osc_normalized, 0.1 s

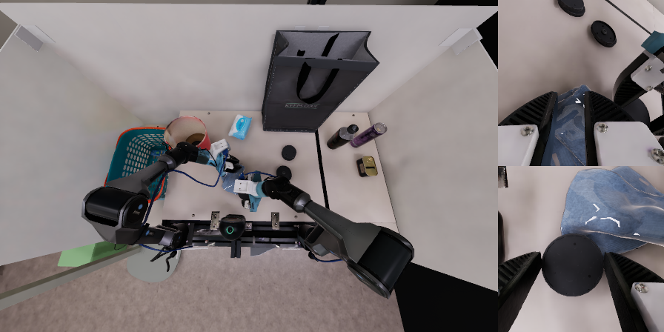R 176 -9 38, 1 44 -90, 99 -11 -4, 73. L 300 31 60, -1 -78 -63, -86 -31 40, 29. Camera 110 -25 690, 28 0 -96, 1 -100 0

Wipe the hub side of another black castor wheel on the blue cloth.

[0.003, 0.001, 0.001, 0.000, 0.000, 0.000, -0.17, -0.004, -0.001, 0.000, 0.000, 0.000, -0.005, 0.40]
